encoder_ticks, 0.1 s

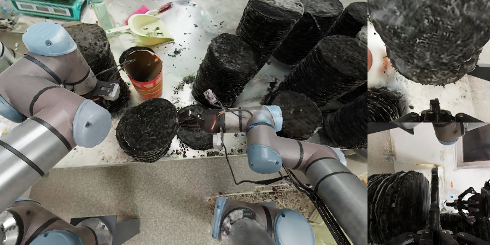R joints 75 -109 147 -115 -21 -13, 344 -4 209, 18 92 -35, 8 34 94, 7. L joints 60 -103 120 -107 -91 -108, 391 226 198, 0 0 -100, -98 21 0, 0. Camera 82 2 749, 43 -7 -90, -8 -100 4
2900,812,3715,745,1813,1900,7,2726,872,3416,833,1017,823,0

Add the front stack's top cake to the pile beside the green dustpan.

2898,808,3711,757,1818,1896,0,2726,872,3416,833,1017,823,0
